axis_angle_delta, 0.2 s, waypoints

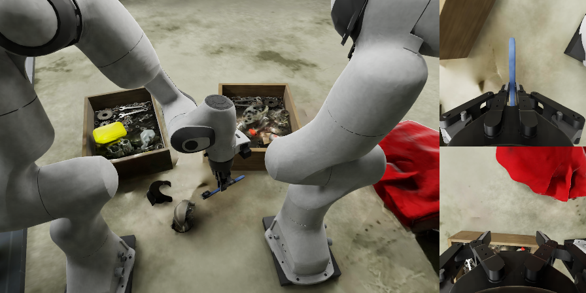R 371 -578 322, 0 0 -100, -100 8 0, 85. L 164 -85 89, -2 -2 -100, -92 -40 3, 11. Camera -356 -4 794, 70 -10 -71, -14 -99 0

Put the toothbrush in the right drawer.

right position: 0.0 0.1 0.0; rotation: -0.91 0.28 0.32 0.3
left position: 2.1 0.5 6.2; rotation: 0.48 -0.43 -0.76 2.7; gripper: 0.0
